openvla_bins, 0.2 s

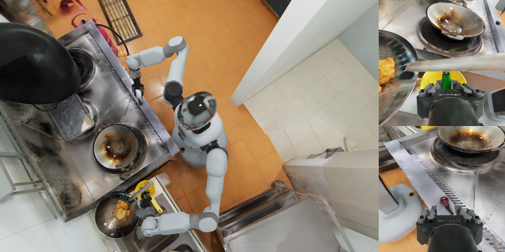R -399 -226 1561, -4 76 65, -100 -6 0, 44. L -326 470 1397, -35 -39 85, 69 -72 -5, 24. Camera 1754, 0 -19 -98

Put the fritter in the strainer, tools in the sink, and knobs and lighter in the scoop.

128 137 136 128 128 128 113 128 128 144 119 135 134 0
